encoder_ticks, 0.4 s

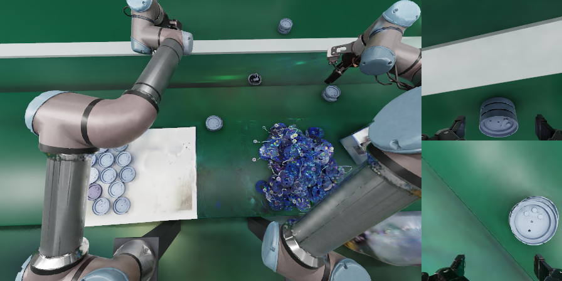R joints 62 -51 78 -124 -90 -74, 721 -534 61, 10 -5 -99, -73 68 -11, 87. L joints 77 -23 39 -141 -90 0, 1006 208 63, 56 -13 -82, 22 98 0, 87. Camera 233 38 723, 28 -2 -96, -3 -100 1
2757,1472,2940,639,1019,1203,87,2924,1789,2496,445,1028,2051,87

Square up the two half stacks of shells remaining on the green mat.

2719,1407,3029,688,1019,1028,88,2924,1789,2496,445,1028,2051,88
